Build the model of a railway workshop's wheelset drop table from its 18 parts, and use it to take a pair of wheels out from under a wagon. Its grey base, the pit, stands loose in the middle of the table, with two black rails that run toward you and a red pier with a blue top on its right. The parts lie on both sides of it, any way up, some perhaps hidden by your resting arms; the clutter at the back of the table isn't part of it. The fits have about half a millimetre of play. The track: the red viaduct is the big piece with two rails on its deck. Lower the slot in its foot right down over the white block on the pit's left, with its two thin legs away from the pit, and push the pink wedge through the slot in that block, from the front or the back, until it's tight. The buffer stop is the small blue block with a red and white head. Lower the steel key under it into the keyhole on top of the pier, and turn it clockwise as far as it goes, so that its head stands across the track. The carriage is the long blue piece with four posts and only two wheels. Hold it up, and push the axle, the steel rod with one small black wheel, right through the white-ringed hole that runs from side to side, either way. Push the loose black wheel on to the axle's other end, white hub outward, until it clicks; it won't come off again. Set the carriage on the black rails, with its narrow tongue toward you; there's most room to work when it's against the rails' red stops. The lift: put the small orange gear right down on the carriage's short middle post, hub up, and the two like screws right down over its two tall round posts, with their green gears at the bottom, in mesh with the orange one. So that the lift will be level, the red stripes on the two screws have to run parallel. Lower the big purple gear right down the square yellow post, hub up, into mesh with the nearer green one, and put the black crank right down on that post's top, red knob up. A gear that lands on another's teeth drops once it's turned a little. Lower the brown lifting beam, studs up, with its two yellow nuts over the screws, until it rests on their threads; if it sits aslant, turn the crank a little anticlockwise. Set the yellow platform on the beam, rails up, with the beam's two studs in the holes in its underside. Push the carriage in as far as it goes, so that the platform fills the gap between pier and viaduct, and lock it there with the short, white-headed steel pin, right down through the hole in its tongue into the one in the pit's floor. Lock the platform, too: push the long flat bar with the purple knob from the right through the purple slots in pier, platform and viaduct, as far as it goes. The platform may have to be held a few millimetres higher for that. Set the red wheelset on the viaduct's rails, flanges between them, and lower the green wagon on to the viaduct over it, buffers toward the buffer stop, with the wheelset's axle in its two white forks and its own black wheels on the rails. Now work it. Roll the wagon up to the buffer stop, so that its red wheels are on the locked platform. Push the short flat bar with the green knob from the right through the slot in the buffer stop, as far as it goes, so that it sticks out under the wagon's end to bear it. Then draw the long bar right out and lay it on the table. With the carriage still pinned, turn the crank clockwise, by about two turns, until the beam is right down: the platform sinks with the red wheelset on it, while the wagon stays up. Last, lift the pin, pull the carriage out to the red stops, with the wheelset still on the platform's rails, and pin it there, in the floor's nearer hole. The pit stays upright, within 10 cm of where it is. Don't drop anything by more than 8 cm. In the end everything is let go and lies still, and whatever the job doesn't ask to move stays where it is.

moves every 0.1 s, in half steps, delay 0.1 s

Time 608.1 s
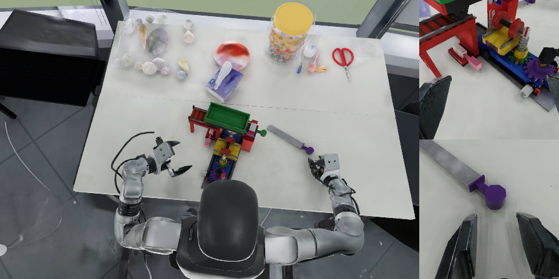C566 R601741335485553584598497519036e592687264 L485715329578540548551503414084e444714269

L447462555499474492500
L470484527498486496500
L489496509
L493494507
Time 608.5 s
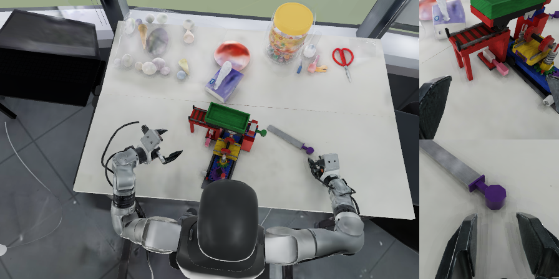C566 R601741335485553584598497519036e592687264 L478709337573537557561501421084e443711275

L495494507
L495494507
L495496507
L496498504
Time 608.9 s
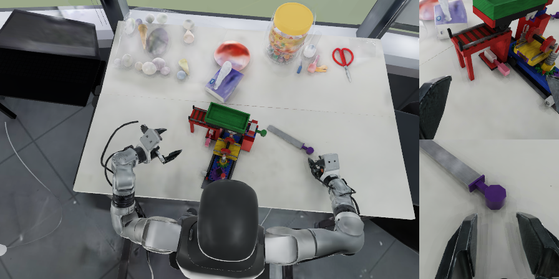C566 R601741335485553584598497519036e592687264 L478709337572537558562501422084e443711275

hold
hold
hold
hold
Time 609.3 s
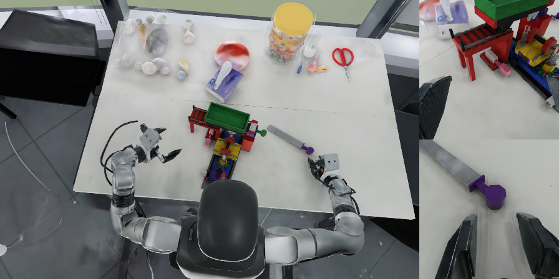C566 R601741335485553584598497519036e592687264 L477709338572537558563501422084e443711275

hold
hold
hold
hold
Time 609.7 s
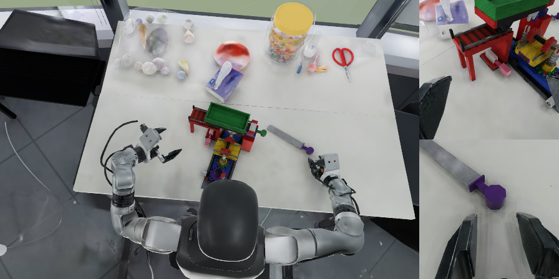C566 R601741335485553584598497519036e592687264 L477709338572537558563501422084e443711275

hold
hold
hold
hold
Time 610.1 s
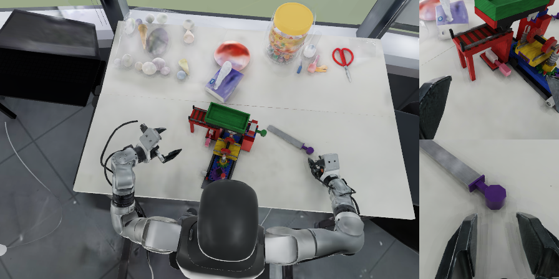C566 R601741335485553584598497519036e592687264 L477709338572537558563501422084e443711275

hold
hold
hold
hold
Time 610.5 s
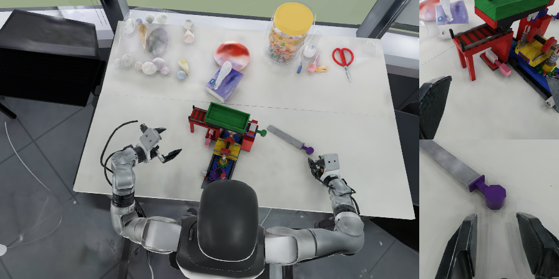C566 R601741335485553584598497519036e592687264 L477709338572537558563501422084e443711275

done
